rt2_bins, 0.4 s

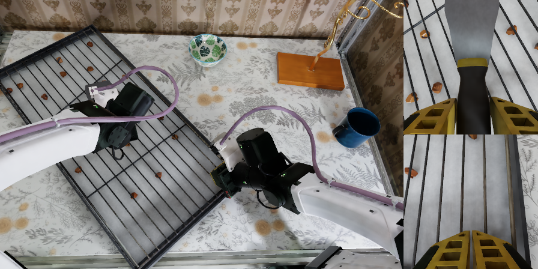R 249 -100 47, 36 51 -78, 65 -73 -18, 0. L 353 164 81, 52 27 -81, 33 -94 -10, 30. Camera -11 -5 727, 47 -8 -88, -3 -100 7

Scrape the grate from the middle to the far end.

0 128 128 128 128 128 128 255 123 128 118 127 131 127 255
